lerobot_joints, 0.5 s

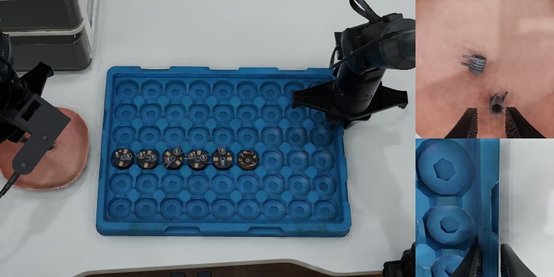R joints 10 106 -45 -3 31 20, 271 -249 30, 1 0 -100, -9 -100 0, 12. L joints -14 108 -52 3 39 108, 281 228 44, 1 -1 -100, -81 59 -1, 18. Camera -160 -11 970, 40 -3 -91, -8 -100 0
{"right_j1.pos": 9.5, "right_j2.pos": 106.3, "right_j3.pos": -44.5, "right_j4.pos": -3.3, "right_j5.pos": 31.3, "right_j6.pos": 20.0, "right_grip.pos": 12, "left_j1.pos": -14.0, "left_j2.pos": 108.3, "left_j3.pos": -51.6, "left_j4.pos": 3.0, "left_j5.pos": 39.0, "left_j6.pos": 108.1, "left_grip.pos": 18}

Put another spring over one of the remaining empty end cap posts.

{"right_j1.pos": 9.5, "right_j2.pos": 106.3, "right_j3.pos": -44.5, "right_j4.pos": -3.3, "right_j5.pos": 31.3, "right_j6.pos": 20.0, "right_grip.pos": 0, "left_j1.pos": -13.8, "left_j2.pos": 108.8, "left_j3.pos": -51.2, "left_j4.pos": 3.8, "left_j5.pos": 38.7, "left_j6.pos": 108.4, "left_grip.pos": 18}
